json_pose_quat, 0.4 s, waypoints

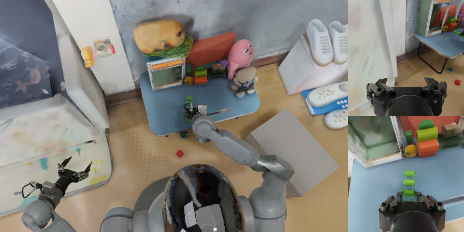R 520 -74 319, 60 9 -79, -6 -99 -16, 31. L 296 455 390, 74 -30 -60, -38 -93 0, 97. Camera 50 41 1545, 34 -2 -94, -10 -99 -1
{"right": {"position": [0.520, -0.074, 0.319], "rotation": [0.067, -0.945, 0.054, -0.316], "gripper": 0.031}, "left": {"position": [0.296, 0.455, 0.390], "rotation": [0.088, 0.877, -0.172, 0.440], "gripper": 0.097}}

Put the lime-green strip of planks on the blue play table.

{"right": {"position": [0.568, -0.021, 0.278], "rotation": [0.021, -0.944, -0.049, -0.325], "gripper": 0.000}}
